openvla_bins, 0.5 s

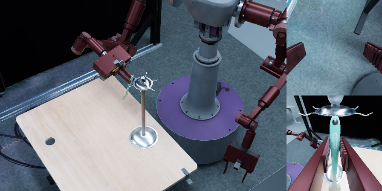R -60 -73 1843, 70 68 -21, -68 54 -50, 14. L 471 416 2125, -25 90 36, -86 -38 35, 92. Base. Camera 1654, 0 -68 -73

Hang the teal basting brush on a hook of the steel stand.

131 131 128 114 139 117 25 128 128 128 128 128 128 255 128 128 128
